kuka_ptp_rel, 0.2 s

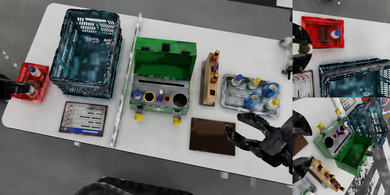R joints 37 -48 -19 -136 -28 36 34, 345 -232 222, 51 60 -62, 76 -65 0, 44. L joints 5 102 -25 -114 109 25 19, 383 451 181, 41 -2 -91, -3 -100 0, 20. Camera 149 3 913, 33 5 -94, 15 -99 0

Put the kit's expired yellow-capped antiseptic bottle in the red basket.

R: GRIP(44.6)
L: PTP_REL {A1 0.74, A2 -4.86, A3 4.42, A4 7.40, A5 2.44, A6 4.03, A7 2.88}
L: GRIP(7.7)
